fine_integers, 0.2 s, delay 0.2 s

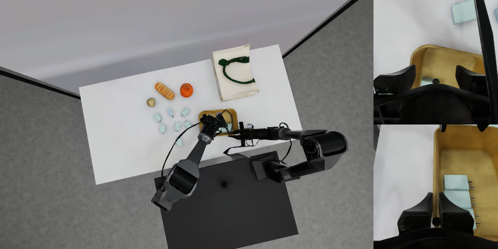R 230 -127 63, 12 78 -61, 99 -11 5, 8. L 295 8 92, -6 -1 -100, 99 8 -6, 71. Camera 291 124 895, 6 -1 -100, -20 -98 -1
22960,-12750,6289,-17803,-16306,-9200,794,29450,814,9231,-21011,-22818,800,7059

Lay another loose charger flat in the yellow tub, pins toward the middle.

22950,-12749,6287,-17796,-16314,-9202,212,31260,7751,9436,-19254,-24736,210,7178
